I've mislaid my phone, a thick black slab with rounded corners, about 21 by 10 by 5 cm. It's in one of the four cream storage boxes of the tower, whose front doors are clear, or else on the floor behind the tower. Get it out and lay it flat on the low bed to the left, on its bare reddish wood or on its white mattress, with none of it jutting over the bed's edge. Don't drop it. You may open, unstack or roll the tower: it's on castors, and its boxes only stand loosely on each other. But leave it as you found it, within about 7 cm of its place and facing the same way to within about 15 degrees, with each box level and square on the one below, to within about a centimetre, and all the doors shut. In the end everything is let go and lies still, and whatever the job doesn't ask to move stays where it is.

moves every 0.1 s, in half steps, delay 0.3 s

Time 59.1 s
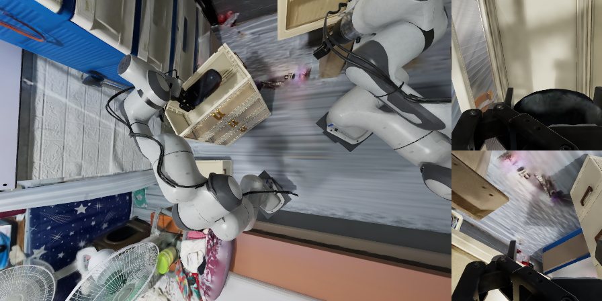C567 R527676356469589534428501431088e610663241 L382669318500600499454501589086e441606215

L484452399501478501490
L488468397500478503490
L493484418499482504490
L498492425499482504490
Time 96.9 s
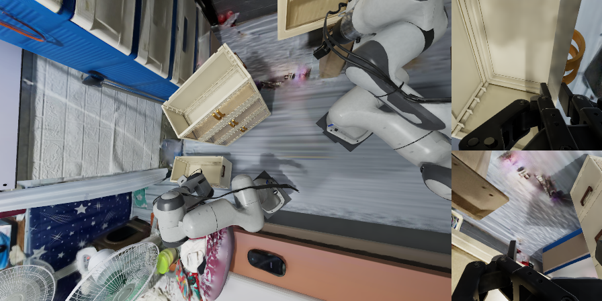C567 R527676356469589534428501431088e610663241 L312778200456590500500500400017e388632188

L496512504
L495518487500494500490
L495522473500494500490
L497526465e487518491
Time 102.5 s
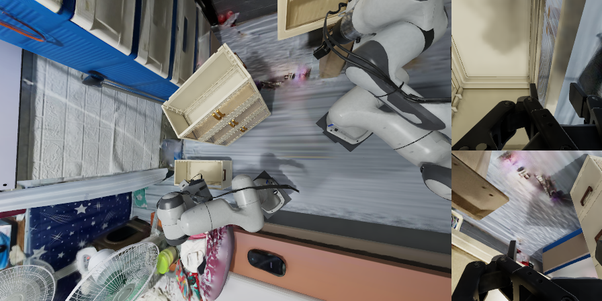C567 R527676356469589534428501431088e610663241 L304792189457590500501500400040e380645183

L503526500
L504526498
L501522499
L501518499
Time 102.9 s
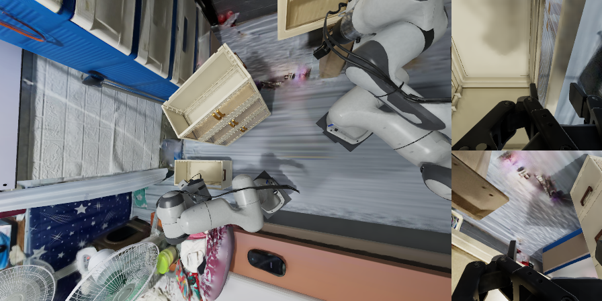C567 R527676356469589534428501431088e610663241 L303792189457590500501500400040e380645184

L500514497
L501512499
L501512499
L501512499
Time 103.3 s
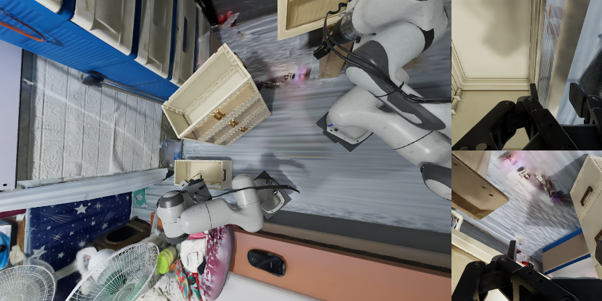C567 R527676356469589534428501431088e610663241 L303794189458591500501500400040e379646184

L501510499
L500506500
hold
hold
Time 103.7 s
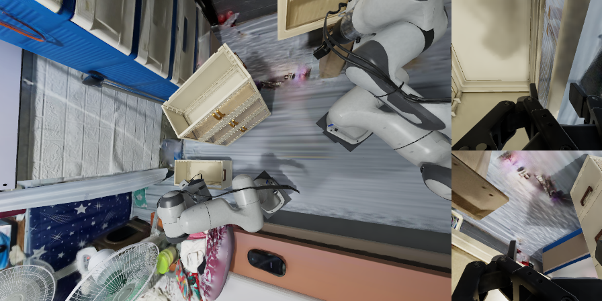C567 R527676356469589534428501431088e610663241 L303795189458591500500500400040e379647184

hold
hold
hold
hold
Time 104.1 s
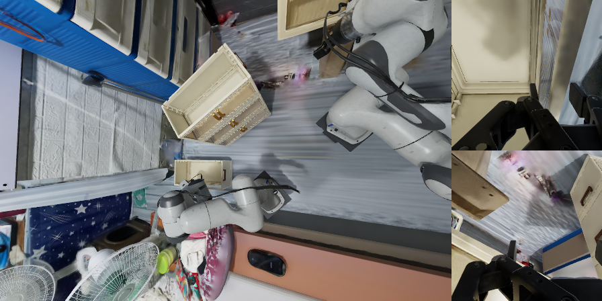C567 R527676356469589534428501431088e610663241 L303795189459591500499500400040e379647184

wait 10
L501498499500500500460
L501498499500500500460
L501498499500500500463
L503498500500502500472
L501498501500502500481
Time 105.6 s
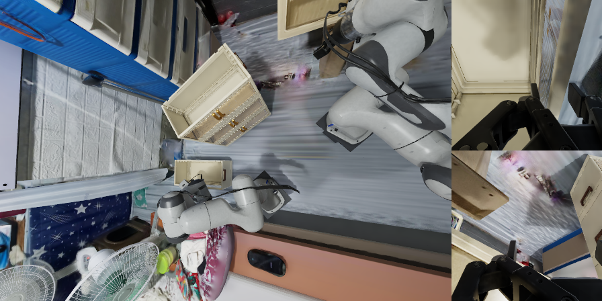C567 R527676356469589534428501431088e610663241 L303795189458591500499500400033e379647183

L503498500500500500487
L503498500500500500487
L503498500500500500487
hold
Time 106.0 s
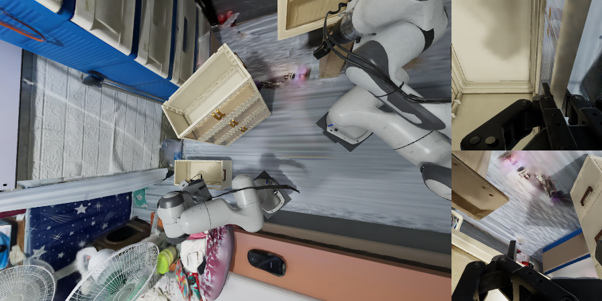C567 R527676356469589534428501431088e610663241 L303795189459591501499500400014e379647183

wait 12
L497492503
L496488504
L496482507
L495478509
L493472510
L492468512
L488464513
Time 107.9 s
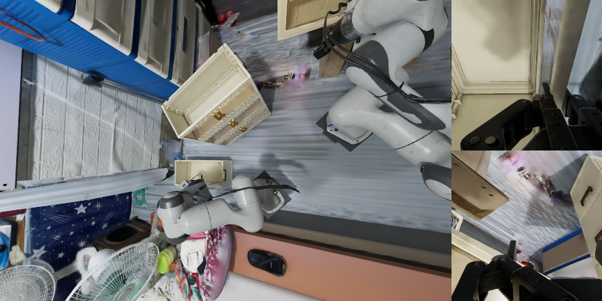C567 R527676356469589534428501431088e610663241 L304795189459591501499500400014e379647183

L486460512
L485452513
L484446512
L482440511
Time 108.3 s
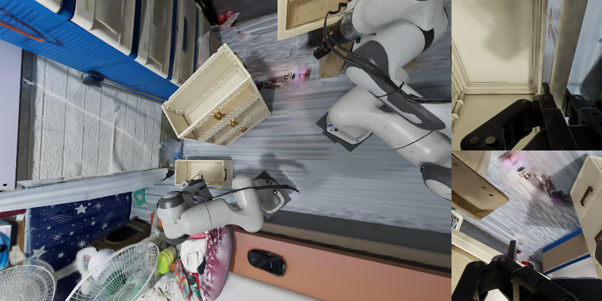C567 R527676356469589534428501431088e610663241 L305794190460591501498500400014e380645183

L481434509
L478428510499496504490
L475424510500496506490
L476434508500496506490
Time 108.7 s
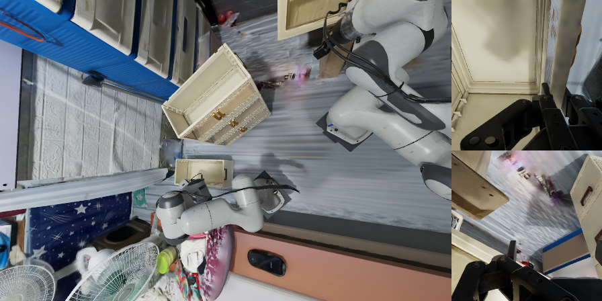C567 R527676356469589534428501431088e610663241 L306792191460592501497500400014e381643185

L475444507500496506490
L476454505502494504490
L476460505502494504490
L475464507502494504490
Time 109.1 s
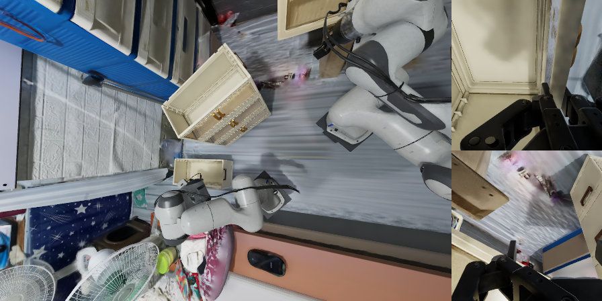C567 R527676356469589534428501431088e610663241 L306787192460592501496500400014e383639186

L473462505502494504490
L473464505502494504490
L476472505
L485484502
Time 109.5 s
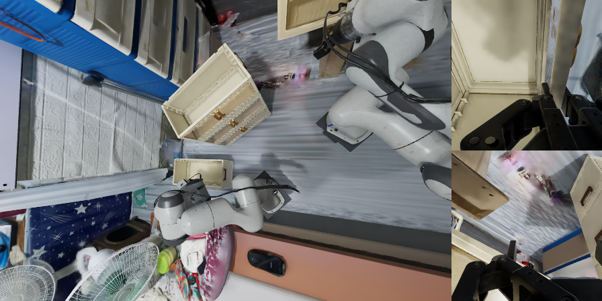C567 R527676356469589534428501431088e610663241 L306786192460592501497500400014e384638186

L492498500
L498508496
L501512496
L500512497
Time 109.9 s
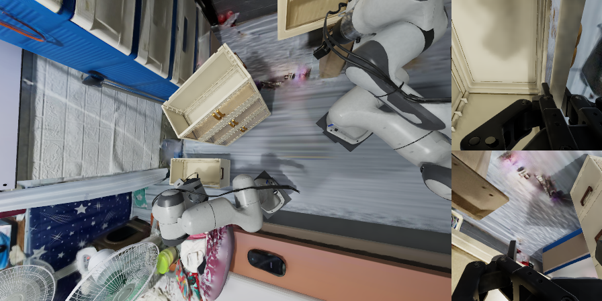C567 R527676356469589534428501431088e610663241 L303781193458591501498500400014e386635188

L499510499
L497510503
L497508503
L494506503
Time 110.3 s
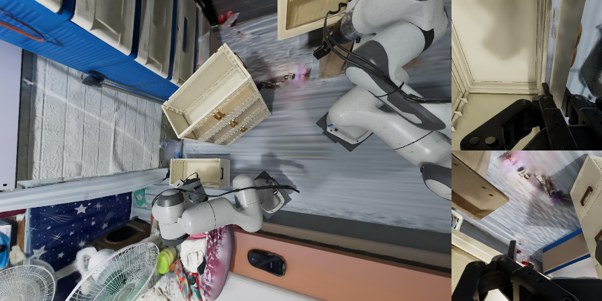C567 R527676356469589534428501431088e610663241 L304781192459591501499500400014e386635188

L493502502
L493498502
L494498500
hold
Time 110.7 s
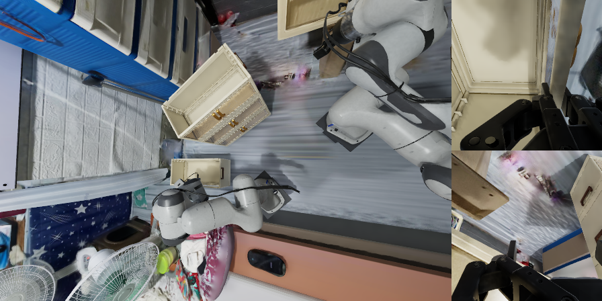C567 R527676356469589534428501431088e610663241 L304782193459591501499501400014e386636188

hold
hold
hold
hold
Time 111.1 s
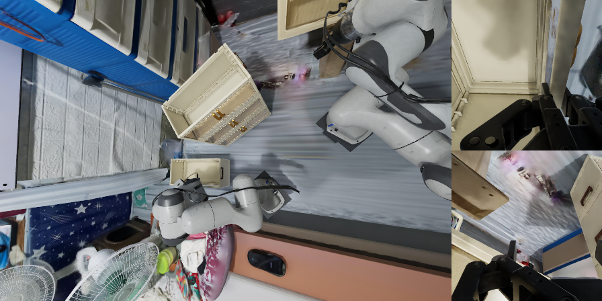C567 R527676356469589534428501431088e610663241 L303782193459591501500500400014e385636188

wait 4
L503486500
L503474500
L504448501
L506422503
L510386504
L516360506
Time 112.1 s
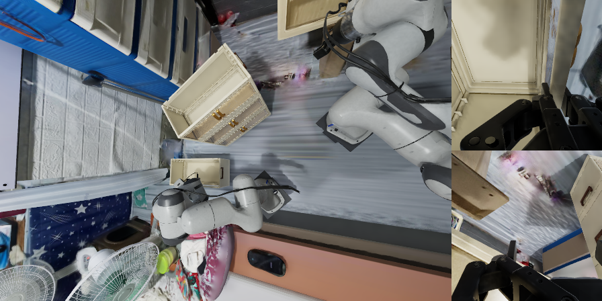C567 R527676356469589534428501431088e610663241 L303782193458591501500500400014e386635189

L524340506
L530330506500498494490
L533326508501498493490
L534328510503496494490
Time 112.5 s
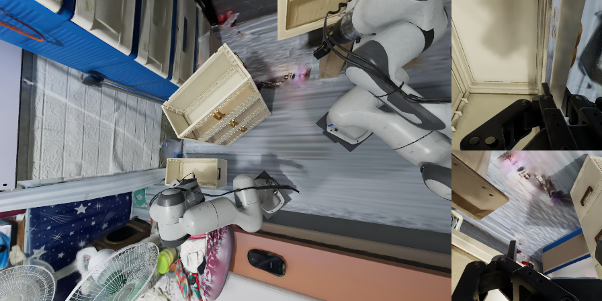C567 R527676356469589534428501431088e610663241 L300770193456590501498500400014e392628191

L533330511504496496490
L532334510504498496490
L531336504504498496490
L530338500504498496490
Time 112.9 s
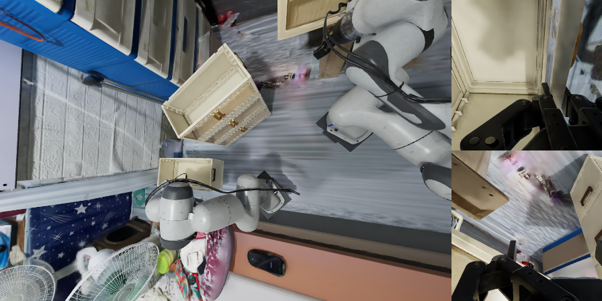C567 R527676356469589534428501431088e610663241 L301748194458591499498498400014e408615199

L525336499
L523334499
L516332501
L510330498
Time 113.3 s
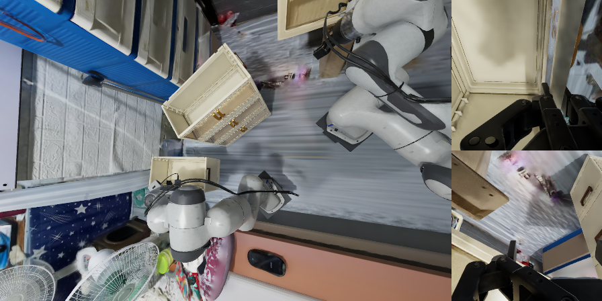C567 R527676356469589534428501431088e610663241 L303727196459591500498499400014e426608198

L506328497
L501328496
L498330496
L497330497
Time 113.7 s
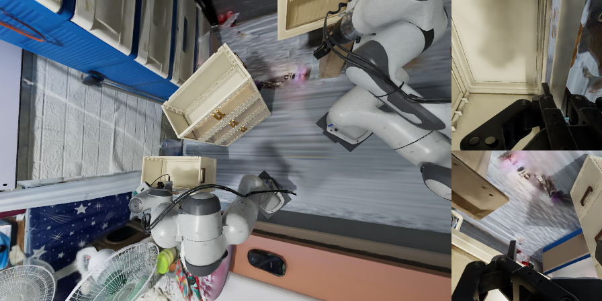C567 R527676356469589534428501431088e610663241 L305706197460592500498499400014e440605195

L496332496500496500490
L494332497
L493332496
L491332498
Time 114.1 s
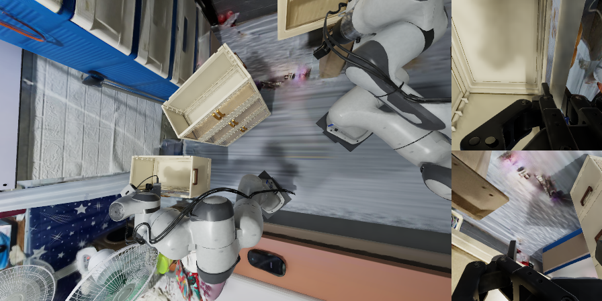C567 R527676356469589534428501431088e610663241 L307682197460592500498500400014e450604193

L490332496
L489332498
L489332501
L490332505503496500490
